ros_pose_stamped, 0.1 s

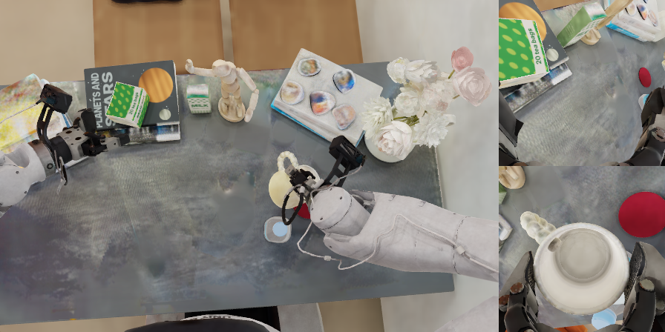R 357 -202 175, 41 13 -90, -62 -68 -38, 89. L 508 199 208, 46 -74 -48, -50 -67 55, 120. Camera 252 -68 1183, 15 -2 -99, -8 -100 1
right_pose: {position: {x: 0.3575, y: -0.2019, z: 0.1753}, orientation: {x: -0.902, y: 0.372, z: -0.167, w: 0.143}}
right_gripper: {position: 0.0886}
left_pose: {position: {x: 0.5076, y: 0.1993, z: 0.2081}, orientation: {x: 0.848, y: -0.145, z: 0.338, w: 0.381}}
left_gripper: {position: 0.1199}

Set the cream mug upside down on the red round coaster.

right_pose: {position: {x: 0.3698, y: -0.1809, z: 0.1875}, orientation: {x: -0.893, y: 0.370, z: -0.149, w: 0.209}}
right_gripper: {position: 0.0479}
left_pose: {position: {x: 0.4837, y: 0.1823, z: 0.2177}, orientation: {x: 0.814, y: -0.150, z: 0.361, w: 0.430}}
left_gripper: {position: 0.1202}
